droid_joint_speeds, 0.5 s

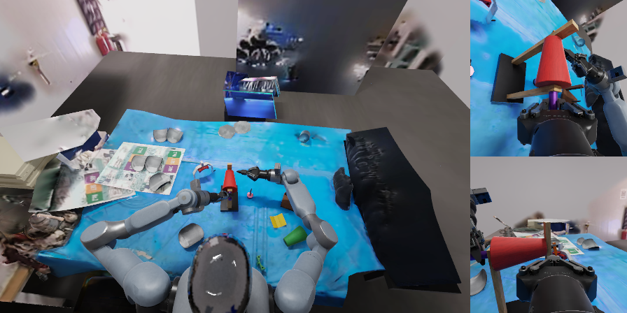R joints -2 58 -28 53 54 2 -65, 641 -27 216, 16 97 -16, 98 -17 -5, 0. L joints 0 -34 36 -120 -149 9 -44, 481 2 217, 44 -64 -63, 6 -68 73, 20. Camera -56 -20 1242, 62 1 -79, 6 -100 3

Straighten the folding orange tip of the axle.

[0.00, 0.00, 0.00, 0.00, 0.00, 0.00, 0.00, 1.00, 0.44, 0.19, -0.05, 0.13, 0.09, 0.09, 1.01, 0.94]
